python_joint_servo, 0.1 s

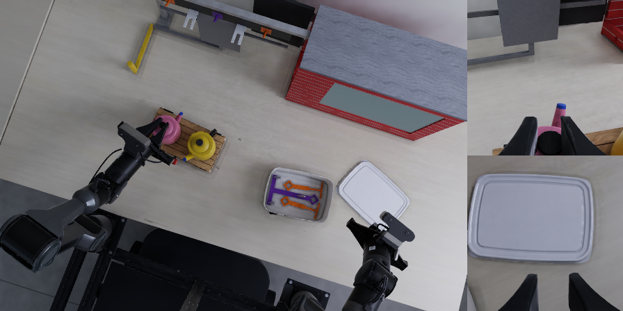R joints -19 65 -36 1 36 0, 250 -388 156, 48 -17 -86, -34 -94 -1, 21. L joints -15 81 -12 1 -45 -1, 318 214 149, 91 -25 -33, -26 -97 1, 17. Camera 180 -35 1232, 12 4 -99, 34 -94 0
right.servo_j([-0.333, 1.132, -0.636, 0.011, 0.634, 0.001])
right.gripper.move(0.021)
left.servo_j([-0.269, 1.422, -0.206, 0.021, -0.791, -0.024])
left.gripper.move(0.017)

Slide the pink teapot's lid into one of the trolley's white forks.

right.gripper.move(0.022)
left.servo_j([-0.261, 1.362, -0.229, 0.031, -0.702, -0.027])
left.gripper.move(0.009)
